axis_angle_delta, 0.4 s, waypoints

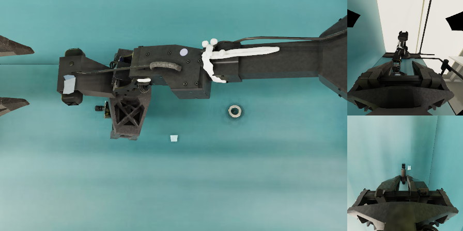R 53 94 43, 1 29 -96, 100 0 1, 20. L 6 181 318, 3 -100 7, -100 -3 1, 63. Camera -187 -6 799, 29 0 -96, 1 -100 1

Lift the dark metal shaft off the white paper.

right position: -11.9 -9.6 2.6; rotation: 0.71 0.07 0.70 14.1; gripper: 0.0
left position: 0.3 -1.7 -1.1; rotation: 0.98 -0.01 0.19 3.1
